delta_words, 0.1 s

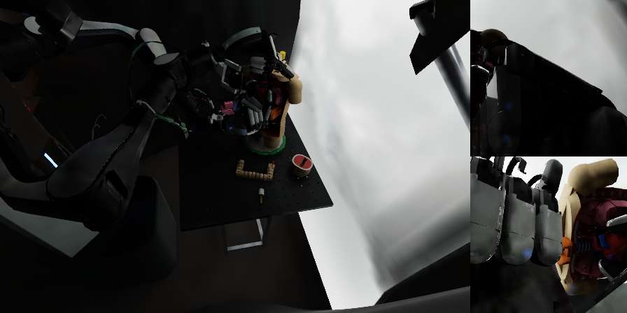R 86 318 481, 52 85 4, -67 43 -60, 87, tips 45 137 77, 52 24 83, 28 80 14, 41 79 -2, 54 79 -14. L 65 391 583, 66 -49 57, 69 8 -72, 36, tips 38 -105 75, 39 -42 77, 23 -73 15, 37 -72 0, 52 -72 -12. Camera 630, -1 76 65, 100 2 0

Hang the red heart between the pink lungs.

R tipaway 0 open 5t500500500i500501500 L up 2 tipright 1 close 17t500500500i500500500l500500500
